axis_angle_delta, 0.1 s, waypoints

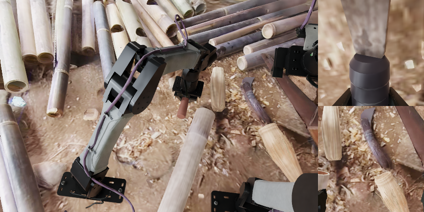R 285 -280 299, 45 -7 -89, -7 -100 4, 89. L 356 -35 28, 1 0 -100, -16 -99 0, 29. Camera -104 18 705, 52 6 -85, 12 -99 1

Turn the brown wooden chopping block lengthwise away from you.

right position: -0.6 0.3 1.0; rotation: 0.17 -0.61 0.78 5.0; gripper: 8.9
left position: -0.8 -0.3 -1.9; rotation: 0.37 0.84 -0.39 1.5; gripper: 0.0
